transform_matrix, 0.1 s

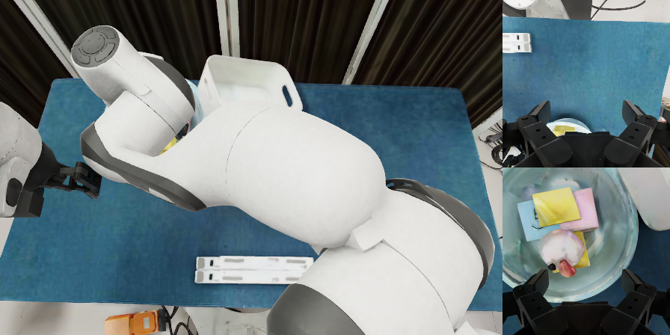R 544 241 158, 14 0 -99, -11 -99 -1, 85. L 345 325 296, 0 -1 -100, -10 99 -1, 85. Camera 186 7 859, 38 3 -92, 9 -100 1
right matrix: 0.984 -0.108 0.145 0.544 -0.108 -0.994 -0.005 0.241 0.144 -0.011 -0.989 0.158; gripper: 0.085
left matrix: -0.995 -0.103 -0.002 0.345 -0.103 0.995 -0.015 0.325 0.004 -0.015 -1.000 0.296; gripper: 0.085

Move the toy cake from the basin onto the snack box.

right matrix: 0.992 0.006 0.129 0.556 0.006 -1.000 -0.001 0.261 0.129 0.002 -0.992 0.165
left matrix: -0.996 -0.085 -0.004 0.352 -0.085 0.996 0.001 0.329 0.004 0.001 -1.000 0.294
